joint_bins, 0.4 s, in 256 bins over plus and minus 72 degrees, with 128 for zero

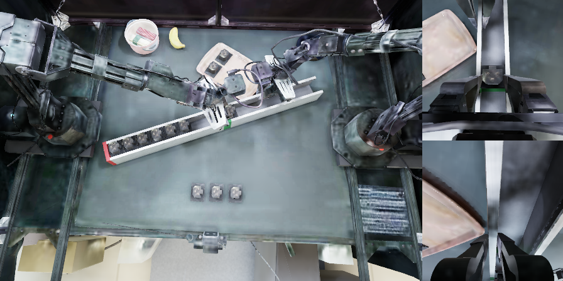R joints -35 1 43 44 36 -90, 122 -140 54, -17 46 -87, -93 -36 0, 8. L joints 2 17 17 26 25 -39, 56 -37 80, 20 -53 -83, -94 -35 -1, 32. Camera -270 -1 813, 30 2 -96, 4 -100 -1

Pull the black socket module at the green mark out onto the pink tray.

128 128 128 129 129 128 105 128 128 128 128 128 129 207
